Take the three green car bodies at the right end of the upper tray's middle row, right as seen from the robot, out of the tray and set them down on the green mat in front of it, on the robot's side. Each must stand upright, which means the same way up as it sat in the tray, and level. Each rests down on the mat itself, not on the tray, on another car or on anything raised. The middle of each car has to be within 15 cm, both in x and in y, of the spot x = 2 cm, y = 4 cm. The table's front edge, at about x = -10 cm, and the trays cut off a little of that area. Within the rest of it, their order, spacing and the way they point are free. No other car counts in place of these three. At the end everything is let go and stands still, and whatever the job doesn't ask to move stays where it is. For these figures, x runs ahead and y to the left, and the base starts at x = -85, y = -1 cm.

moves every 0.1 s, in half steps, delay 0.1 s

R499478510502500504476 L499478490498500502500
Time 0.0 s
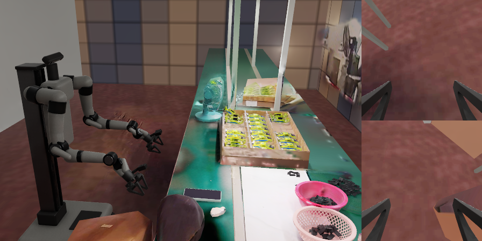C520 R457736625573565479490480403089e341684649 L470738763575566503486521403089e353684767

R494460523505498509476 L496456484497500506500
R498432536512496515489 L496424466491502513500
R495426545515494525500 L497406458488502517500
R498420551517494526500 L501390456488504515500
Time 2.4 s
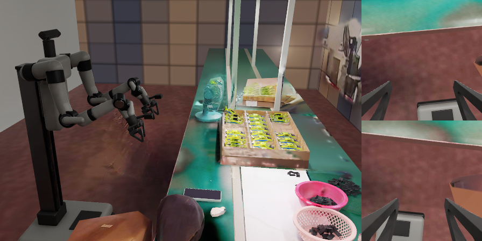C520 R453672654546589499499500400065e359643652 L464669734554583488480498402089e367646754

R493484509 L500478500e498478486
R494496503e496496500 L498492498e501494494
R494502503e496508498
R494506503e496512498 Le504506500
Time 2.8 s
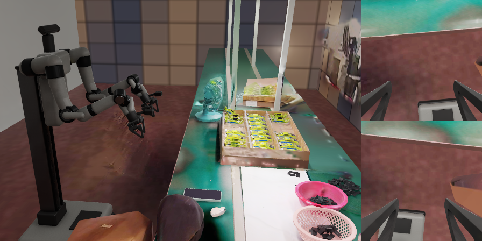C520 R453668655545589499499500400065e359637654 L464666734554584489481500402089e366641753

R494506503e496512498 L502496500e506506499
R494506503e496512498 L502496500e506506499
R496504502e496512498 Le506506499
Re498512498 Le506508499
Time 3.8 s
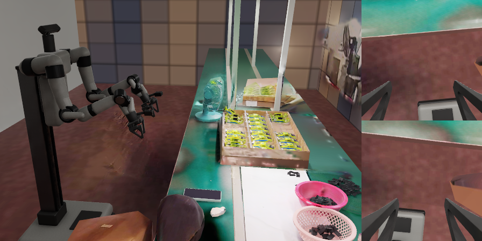C520 R454669656544590499499500400065e360637654 L465666735554584489481500402089e367641753

B518507499
B518507500
B518507500
B519507499
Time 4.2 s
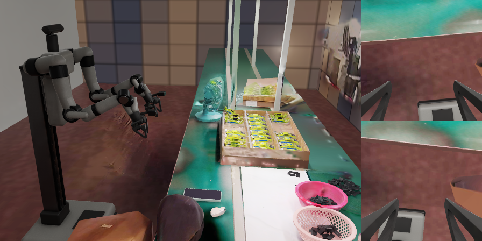C520 R458669657544590499499500400065e364637655 L470666736554584489481500402089e371641754

B519507500
B519507500
B518507500
B518506499
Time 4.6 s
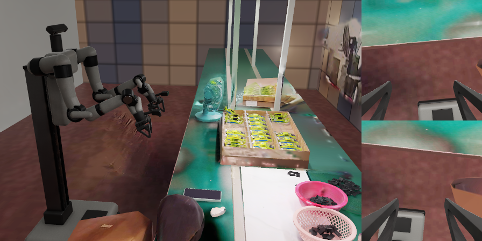C520 R464669658544590499499500400065e369637656 L475666737554584489481500402089e377641755

B518506499
B518506500
B518507500
B518507499
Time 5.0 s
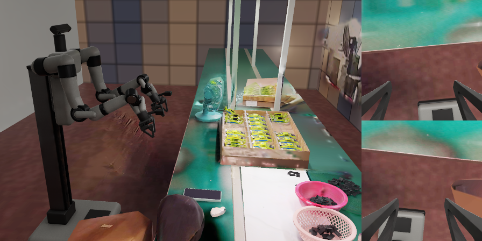C520 R468669659544590499499500400065e374637657 L480666738554584489481500402089e381641756

B519507499
B519507500
B519507500
B518507499
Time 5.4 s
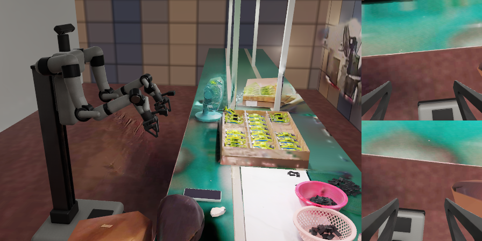C520 R473669660544590499499500400065e379637658 L485666739554584489481500402089e386641757

B518507499
B518506500
B518506500
B519506499
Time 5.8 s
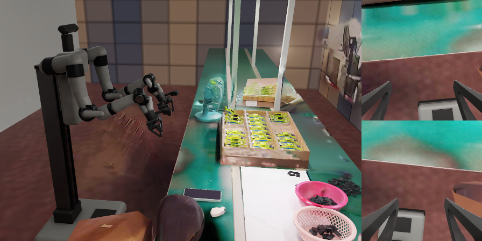C520 R478669661544590499499500400065e384637659 L490666739554584489480500402089e391641758

B519507499
B519507500
B518507500
B518507500
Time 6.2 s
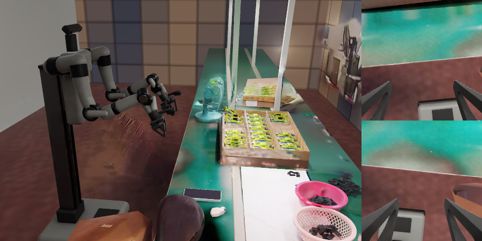C520 R482669661544590499499500400065e388637660 L494666740554584489480500402089e395641759

B518507500
B518507499
B518507499
B518507500
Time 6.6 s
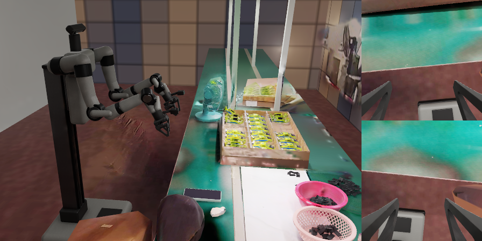C520 R487669663544590499499500400065e393637662 L499666741554584489480500402089e401641760

B518507500
B518506499
B519506499
B519506499
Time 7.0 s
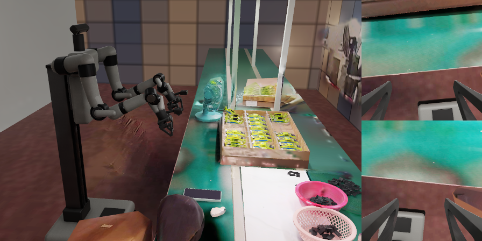C520 R491669663544590499499500400065e397637662 L504666742554584489480500402089e405641761

B519507500
B518507500
B518507500
B518507500
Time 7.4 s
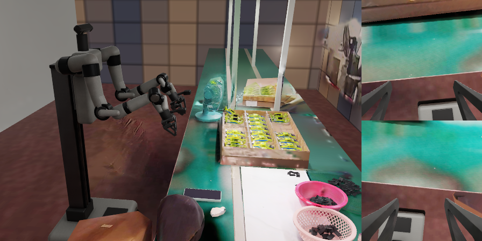C520 R497669664544590499499500400065e403637664 L509666743554584489480500402089e411641762

B518507499
B518507499
B518507500
B518507500
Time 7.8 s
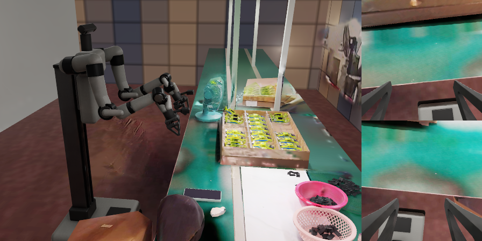C520 R502669665544590499498500400065e407637665 L514666744554584489480500402089e415641763

B519506499
B519506499
B519506500
B518507500
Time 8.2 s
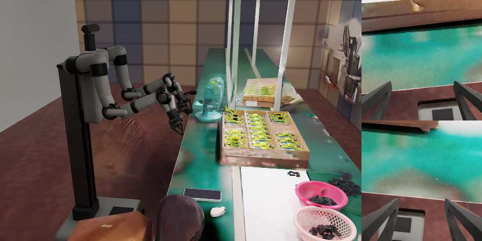C520 R506669666544590499498500400065e412637666 L519666745554584489480500402089e420641764

B518507499
B518507499
B518507500
B518507500
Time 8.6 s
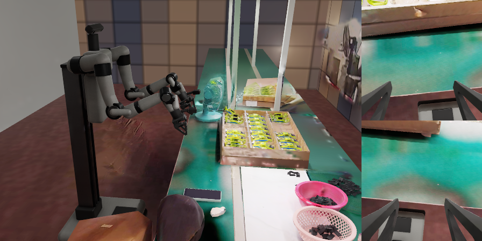C520 R511669667544590499498500400065e417637667 L524666746554584489480500402089e425641765

B518507499
B518507499
B519507500
B519506500
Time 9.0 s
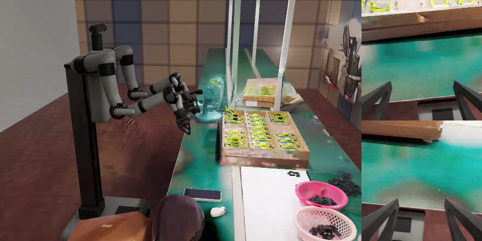C520 R515669668544590499498500400065e421637668 L528666747554584489480500402089e429641766

B519506500
B518506499
B518507499
B518507500
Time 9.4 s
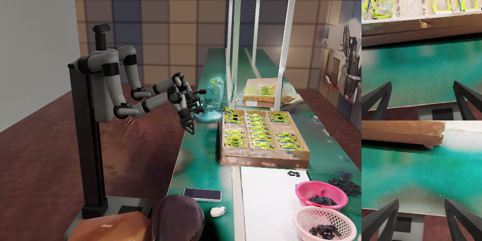C520 R520669669544590499498500400065e426637668 L533666748554584489480500402089e434641767

B518507500
B519507500
B519507499
B518507499
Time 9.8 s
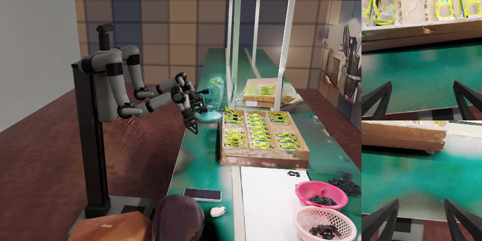C520 R526669670544590499498500400065e431637670 L538666749554584489480500402089e440641769

B518507500
B518507500
B518507499
B519507500
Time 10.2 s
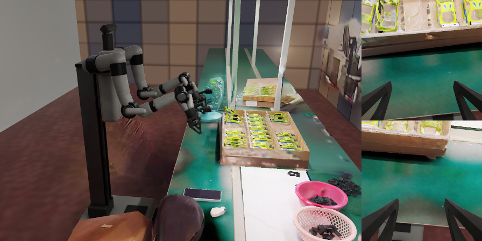C520 R530669671544590499498500400065e436637671 L543666750554584489480500402089e445641770

B519506500
B518506499
B518506499
B518507500
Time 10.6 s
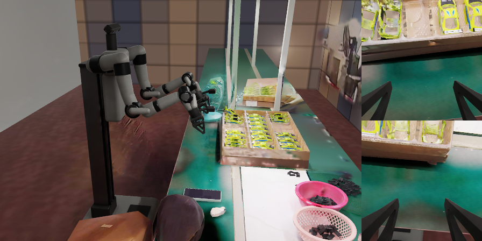C520 R535669672544590499498500400065e441637672 L548666751554584488479500402089e450641770

B518507500
B518507499
B518507499
B518507500
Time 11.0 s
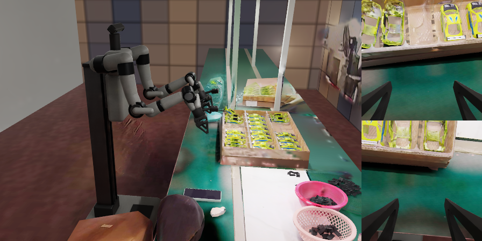C520 R540669673544590499498500400065e446637673 L553666752554584488479500402089e454641771

B519507500
B519507499
B519507499
B518506500
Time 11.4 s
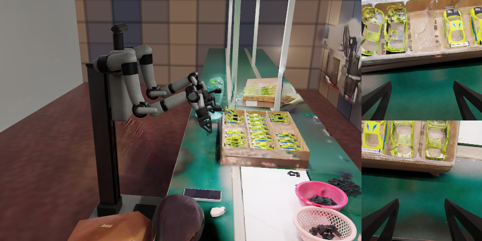C520 R544669674544590499498500400065e450637674 L557666752554584488479500402089e459641772

B518506500
B518506499
B518507499
B518507500
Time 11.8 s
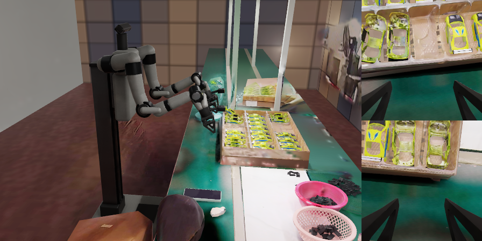C520 R550669674544590499498500400065e455637675 L562666753554584488479500402089e464641773

B518507500
B518507500
B518507499
B519507499
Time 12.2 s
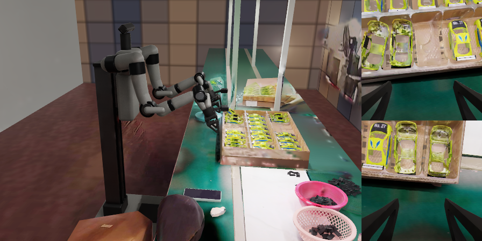C520 R554669675544590499498500400065e459637676 L567666754554584488479500402089e468641774

B519507499
B519507500
B518507500
B518506500
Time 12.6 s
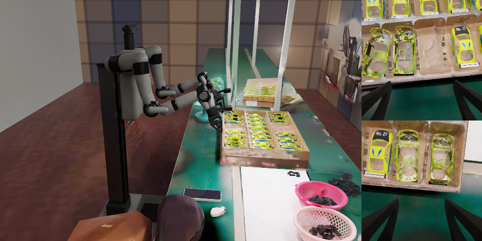C520 R559669676544590499497500400065e465637677 L572666755554584488479500402089e474641775

B518506500
B518506499
B518507499
B518507499
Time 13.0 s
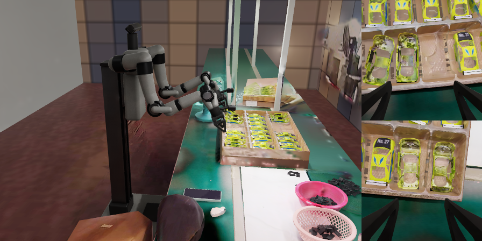C520 R564669677544590499497500400065e470637678 L577666756554584488479500402089e479641776

B518507500
B519507500
B519507499
B519507499
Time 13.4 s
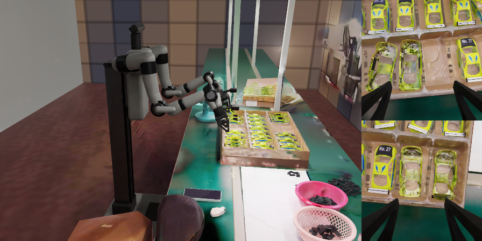C520 R568669678544590499497500400065e474637678 L581666757553584488479500402089e483641777

B518507500
B518507500
B518507500
B518506500
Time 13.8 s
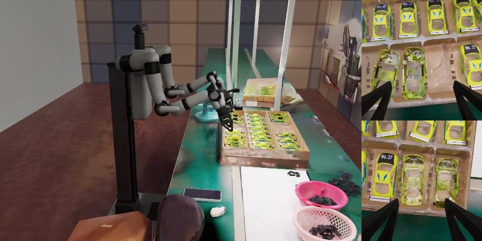C520 R574669679544590498497500400065e479637680 L587666758553584488479500402089e489641778

B518506499
B518506499
B518507500
B519507500
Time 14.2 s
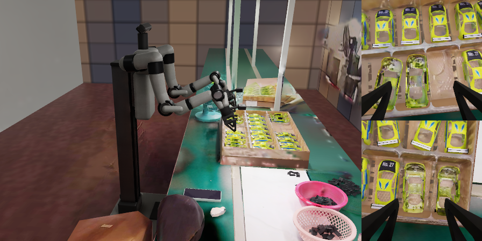C520 R578669680544590498497500400065e484637680 L591666759553584488479500402089e493641779

B519507499
B519507499
B518507500
B518507500
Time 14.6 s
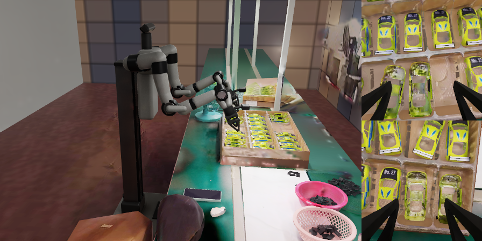C520 R583669681544590498497500400065e489637681 L597666760553584488479500402089e498641780

B518507500
B518507500
B518507499
B518506499
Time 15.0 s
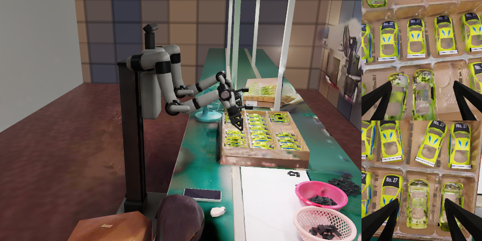C520 R588669682544590498497500400065e494637682 L601666761553584488479500402089e503641781

B518506499
B518506500
B519507500
B519507499
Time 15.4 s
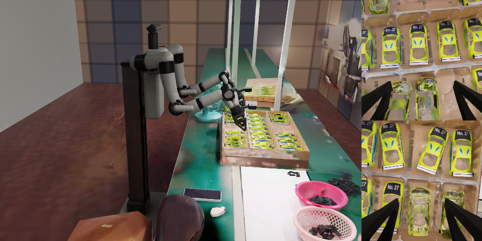C520 R592669682544590498497500400065e498637683 L605666761553584488479500402089e507641782

B519507499
B518507500
B518507500
B518507500
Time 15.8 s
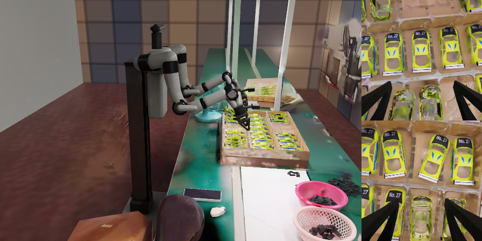C520 R598669684544590498497500400065e503637684 L611666762553584488478500402089e513641783

B518507500
B518507499
B518507499
B518506500
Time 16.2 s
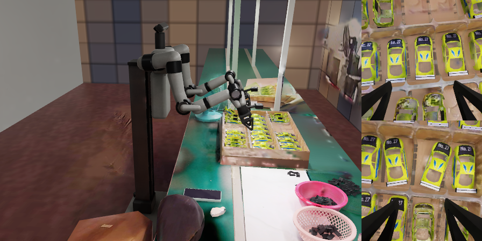C520 R602669684544590498497500400065e508637685 L615666763553584488478500402089e517641784

B518506500
B514505499
B509503499
B505502500
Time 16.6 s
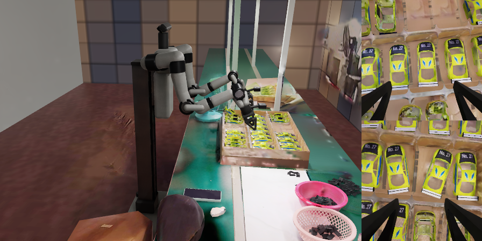C520 R606669685544590498497500400065e512637686 L620666764553584488478500402089e521641785

hold
hold
hold
R519512520500496500500
R537526537500490500500
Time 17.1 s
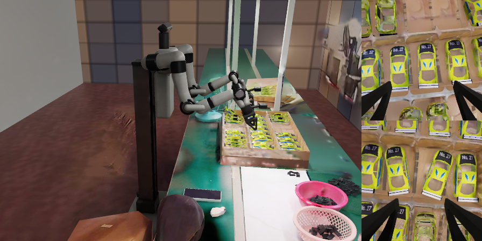C520 R607670685544590498497499400065e513637686 L620666764553584488478500402089e522641785

R533518532500490500500
R536508527500492498500
R547516534500490498500e531476518
R535516532500490500500e525484521
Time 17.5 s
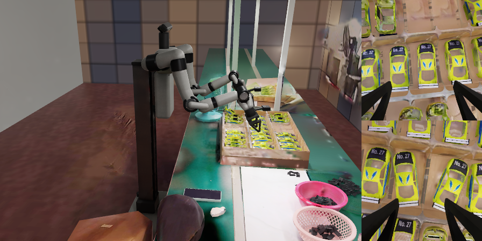C520 R615676692543590501504499400065e518632686 L620666764553584488478500402089e522641785

R536514539502490498500
R545520544502488498500
R533512532502490498500
R516510514
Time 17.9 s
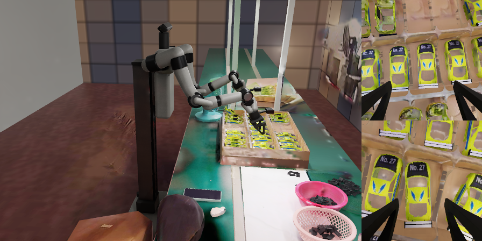C520 R621682700542591505511500401065e523628689 L620666764553584488478500402089e522641785

R508522503
R502536502
R498536502
R501528506
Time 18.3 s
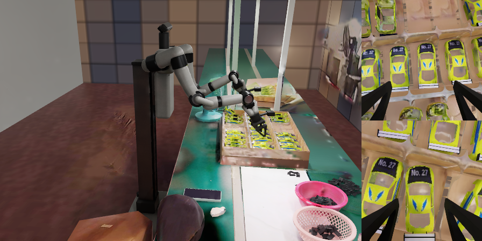C520 R622687700544590504511499401065e524627690 L620666764553584488478500402089e522641785

R501518506e500504516
R501514506e500504516
R499514506
R503510504
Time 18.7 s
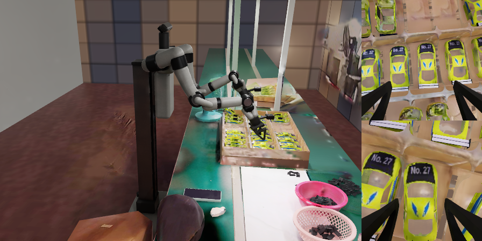C520 R622690700544590505512499401065e524628691 L620666764553584488478500402089e522641785

R502514500
R502514500
R502510500
R502502502
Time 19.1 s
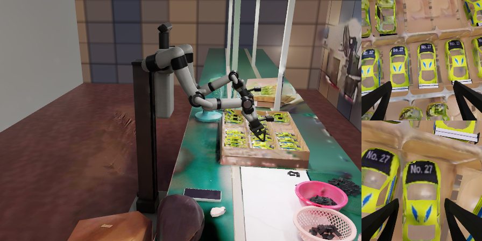C520 R622694700543590505512499401065e524628692 L620666764553584488478500402089e522641785

R504498501
R504496501
hold
R502496500
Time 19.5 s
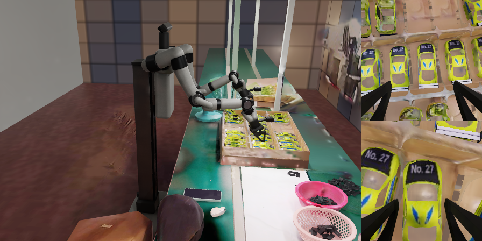C520 R622694700543590505512500401065e524628692 L620666764553584488478500402089e522641785

R504496499
R502496500
hold
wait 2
R500498500500500502469
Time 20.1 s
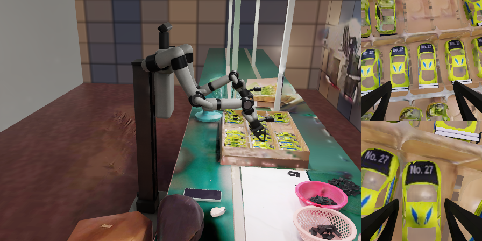C520 R622694700544590505512500401065e524628692 L620666764553584488478500402089e522641785

R500498500500500500469
R500498500500500500483
R498500498498500500485
R500498498498500500485
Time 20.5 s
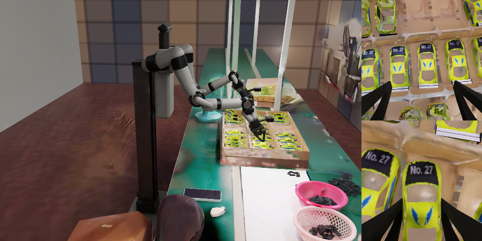C520 R622694700544590505512500401050e524628692 L620666764553584488478500402089e522641785

R500498498498500500485
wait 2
R500492500
R500486500
R500470500
R502460500
R492426501
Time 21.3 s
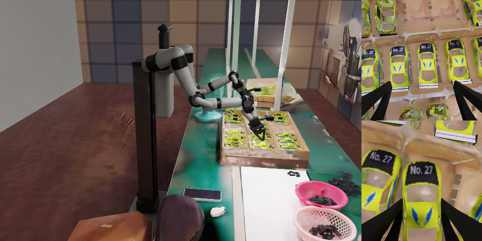C520 R622690701543590505512500401050e524628691 L620666764553584488478500402089e522641785

R482398502
R478422503500484498490
R470468504502468500490
R453500492501462504490
